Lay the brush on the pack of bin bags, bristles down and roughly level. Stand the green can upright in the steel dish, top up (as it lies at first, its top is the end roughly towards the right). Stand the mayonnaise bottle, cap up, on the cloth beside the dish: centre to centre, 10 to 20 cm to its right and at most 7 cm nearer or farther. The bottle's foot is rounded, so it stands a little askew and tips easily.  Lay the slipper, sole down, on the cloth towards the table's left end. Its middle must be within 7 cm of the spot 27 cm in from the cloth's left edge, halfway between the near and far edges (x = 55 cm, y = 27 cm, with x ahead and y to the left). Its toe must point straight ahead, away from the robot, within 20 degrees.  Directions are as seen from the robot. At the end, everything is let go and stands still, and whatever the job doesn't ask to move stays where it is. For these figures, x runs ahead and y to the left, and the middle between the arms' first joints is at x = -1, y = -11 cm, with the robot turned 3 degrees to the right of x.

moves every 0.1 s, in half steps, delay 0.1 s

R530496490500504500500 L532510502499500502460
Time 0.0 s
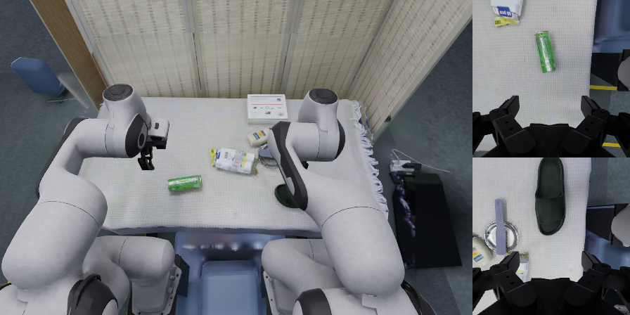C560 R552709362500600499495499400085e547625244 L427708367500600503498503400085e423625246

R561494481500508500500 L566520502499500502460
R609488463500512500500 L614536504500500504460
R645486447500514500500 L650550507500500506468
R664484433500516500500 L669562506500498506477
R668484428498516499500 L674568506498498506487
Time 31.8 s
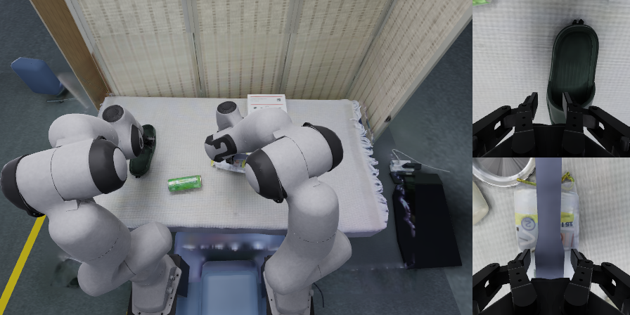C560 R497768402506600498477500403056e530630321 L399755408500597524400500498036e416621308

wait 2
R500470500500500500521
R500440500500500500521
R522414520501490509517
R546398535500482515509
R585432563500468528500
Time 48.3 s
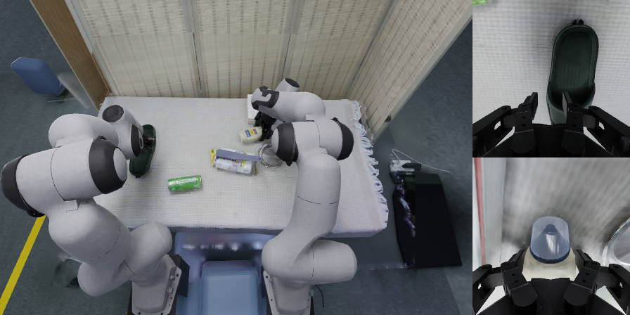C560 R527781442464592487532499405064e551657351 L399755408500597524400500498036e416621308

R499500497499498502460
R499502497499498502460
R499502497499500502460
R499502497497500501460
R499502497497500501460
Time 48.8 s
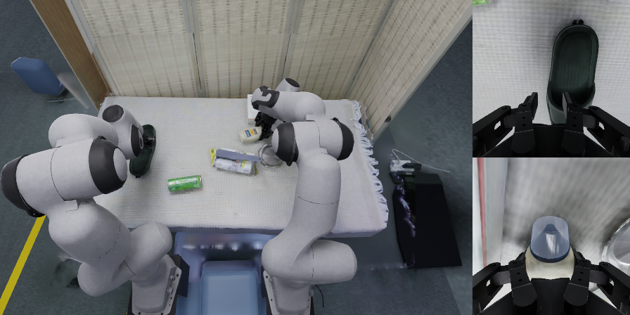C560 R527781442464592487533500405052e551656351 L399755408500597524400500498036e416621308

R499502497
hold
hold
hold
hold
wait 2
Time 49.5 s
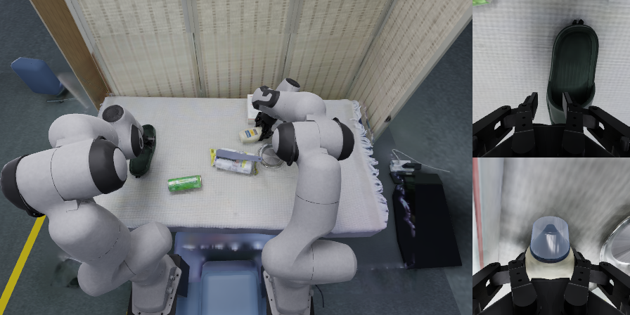C560 R527781441463592486533499406052e551656350 L399755408500597524400500498036e416621308

R499502504
R500502504
R500502504
R500502504
R500502504
R500502504
R500502504
R500470504
R500440504
R513394499504502489490
R530352490508504480490
R554352472513508462490
R574370449516512448490
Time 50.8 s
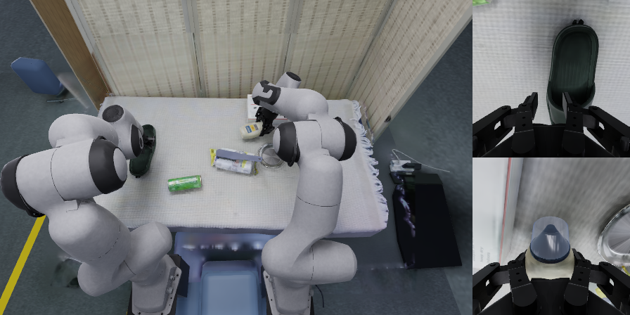C560 R529771444466593489533500406052e551652347 L399755408500597524400500498036e416621308

R585406430518514438490
R587436425522516433490
R587454425524516434490
R584460428525516435490
R583456430525514437490
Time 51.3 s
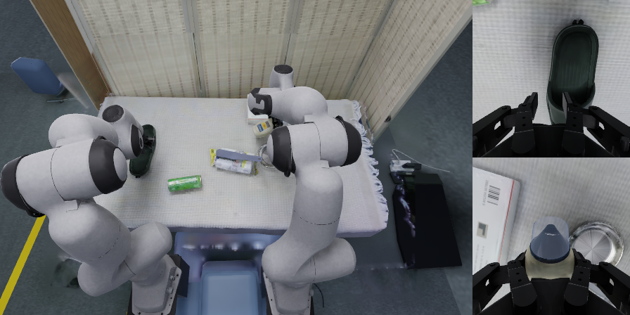C560 R545758437505600498527497404052e544637335 L399755408500597524400500498036e416621308

R582454433524514439490
R581450435523514440490
R578450438525512441490
R578452438523512442490
R577454434521512442490
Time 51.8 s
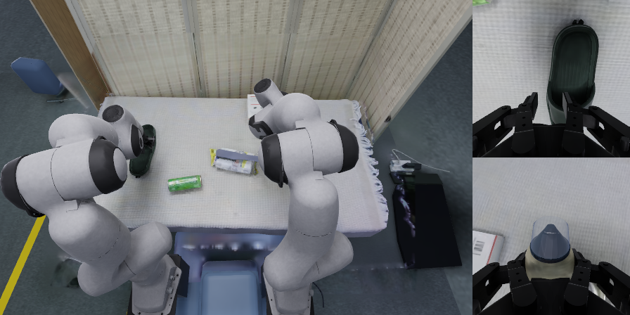C560 R562753429548588507519498402052e538632327 L399755408500597524400500498036e416621308

R577454434517512440490
R577456434515512439490
R577464436514512441490
R578474438513510439490
R560512450510508452490
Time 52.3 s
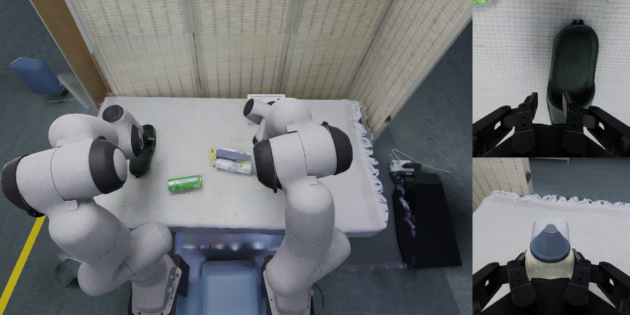C560 R577747419579561509512499401052e533631325 L399755408500597524400500498036e416621308

R542548463508506464490
R522564476506502479490
R513564488505500487490
R506544496506500491490
R500528504506498496490
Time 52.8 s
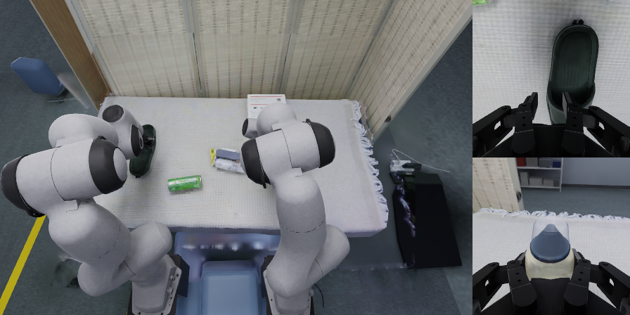C560 R584756413589545506508498400052e528637331 L399755408500597524400500498036e416621308

R497512507506498500490
R497502507506498502490
R497498503506498502490
R497498501506498502490
R498498499506498502490
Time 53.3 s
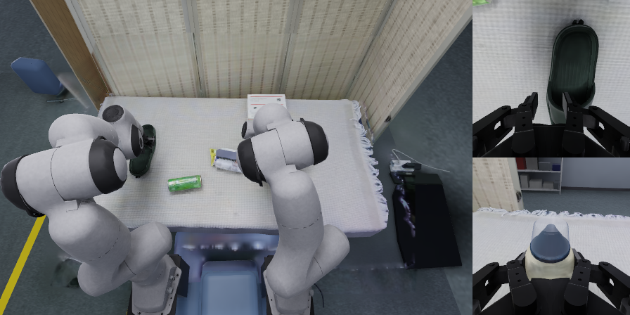C560 R584759414590543507508498400052e526640333 L399755408500597524400500498036e416621308

R498498499506498502490
hold
R500498496
R500498494
R501498492
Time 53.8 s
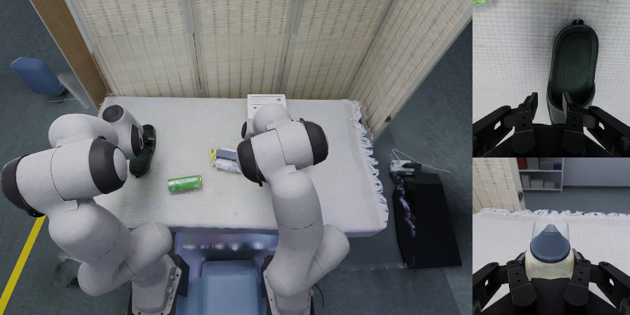C560 R584759415590543508509501400052e526640333 L399755408500597524400500498036e416621308

R500498494
R500496496
R499496497
R499496497
R499496497
hold
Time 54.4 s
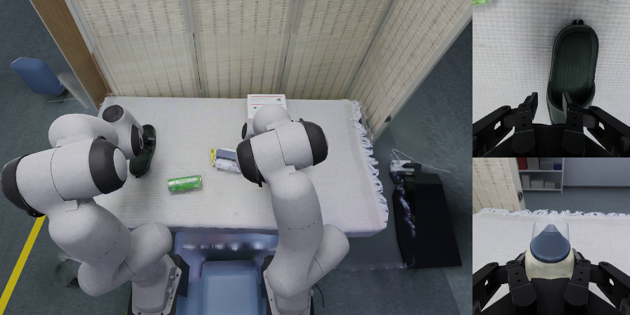C560 R584759414590543508509501400052e525640333 L399755408500597524400500498036e416621308

hold
hold
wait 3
R499504497499500502490
R500508494500500506490
R501512492
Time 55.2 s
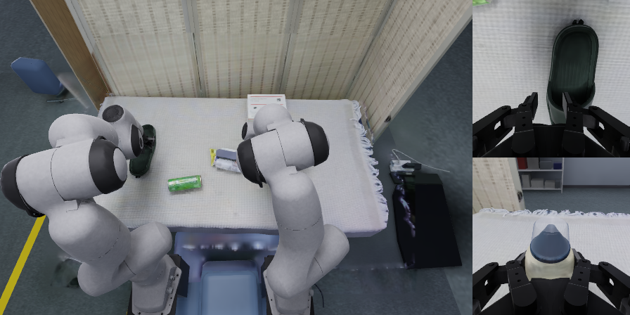C560 R584759413589544509509501400052e526639332 L399755408500597524400500498036e416621308

R502514494
R504514495
R504516500
R504518500
R506522502
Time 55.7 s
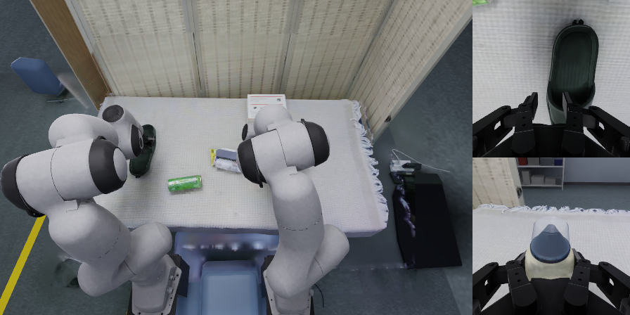C560 R583761412588546509510501400052e526639332 L399755408500597524400500498036e416621308

R506522502
R506520502
R506520502
R506520502
R506520502
R506520502
R500500500
hold
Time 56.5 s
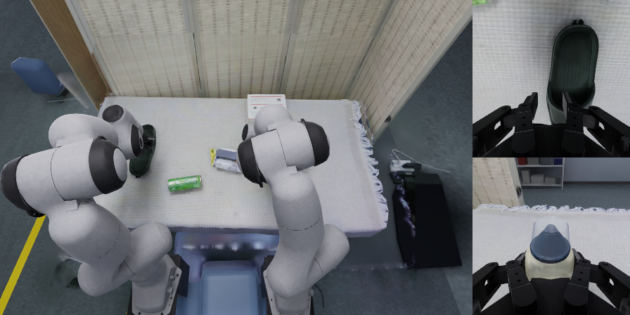C560 R583761412588546509509501400052e526639332 L399755408500597524400500498036e416621308

hold
hold
R500500500500500500533
R500500500500500500533
R500500500500500500533
R500498500500500500525
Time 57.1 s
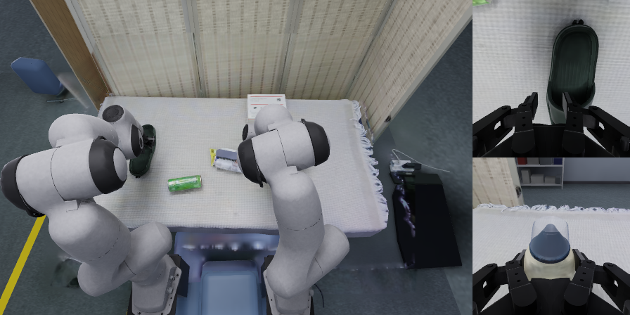C560 R584761412588546509509501400064e526639332 L399755408500597524400500498036e416621308

R497496501500500500516
R497496503500500500508
R497496503
R497496501
R500496500
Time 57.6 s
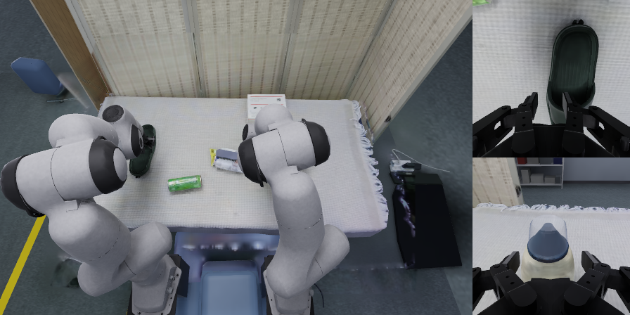C560 R583762412588547509509501400085e526639332 L399755408500597524400500498036e416621308

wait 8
R486476497
R472456495
R447426492
R427402489
R396406474495498513500
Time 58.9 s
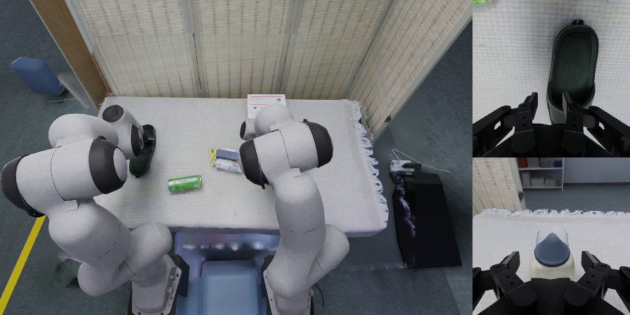C560 R580755413589545509509503400085e527636329 L399755408500597524400500498036e416621308

R374420459494498526500
R353460442491498544500
R341494429490498558500
R335518423487496566500
R330530425489494573500
